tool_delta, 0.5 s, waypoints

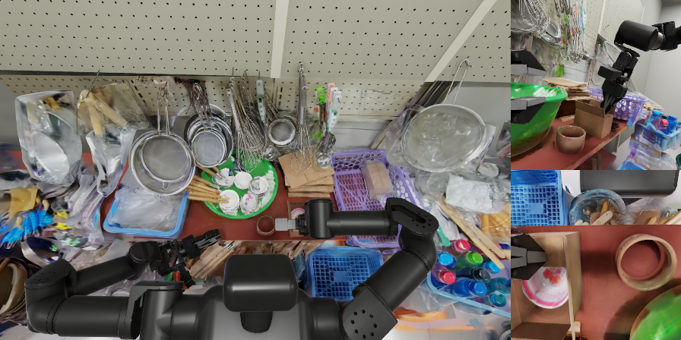R 208 1079 334, 0 97 25, -2 -25 97, 0. L -139 984 266, 89 3 46, 5 99 -16, 26. Camera 1172, 1 87 49, 100 -1 0

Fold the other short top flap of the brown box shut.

R503594478500500500500 L500500501500500500499
